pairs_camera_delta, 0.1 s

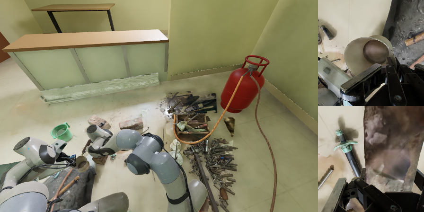R -487 362 1095, -12 62 78, -99 -16 -3, 83. L -562 388 821, 17 64 75, -90 41 -15, 7. Camera 1115, -1 -71 -71

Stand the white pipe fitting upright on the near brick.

R: position x=-19 y=-49 z=-35 rotation rx=+1.8 ry=-2.2 rz=-5.4 grip=-40 | L: position x=+0 y=+0 z=+0 rotation rx=+0.0 ry=+0.1 rz=+0.1 grip=-7
